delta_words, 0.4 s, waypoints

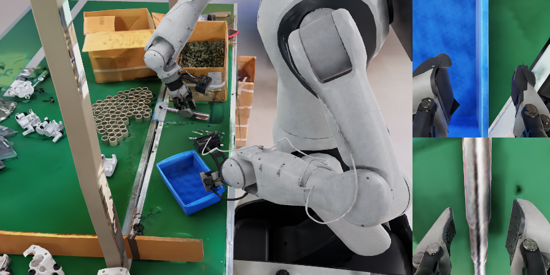R -60 890 1177, 42 90 -12, -37 5 -93, 50. L 20 864 815, -33 74 58, 87 0 49, 53. Camera 911, 0 65 76, 100 0 0

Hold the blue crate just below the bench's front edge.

R left 9 up 1 away 5 tipaway 5 tipright 2 close 1 L right 0 close 1
